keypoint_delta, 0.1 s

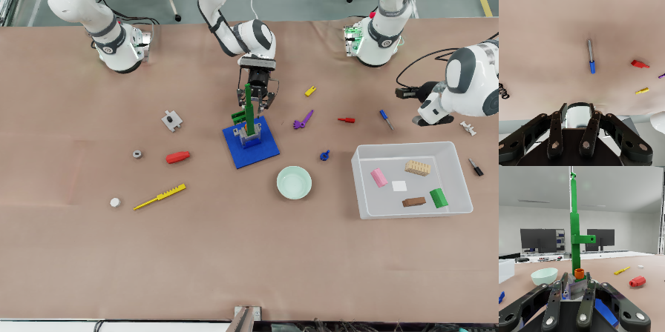R -26 904 529, -16 -2 -99, -99 -1 16, 40. L 519 912 619, -17 76 63, -98 -8 -17, 49. Camera 1022, -3 94 35, 100 4 0

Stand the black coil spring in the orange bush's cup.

R500498501492502501501502501 L576511514533505517545498492
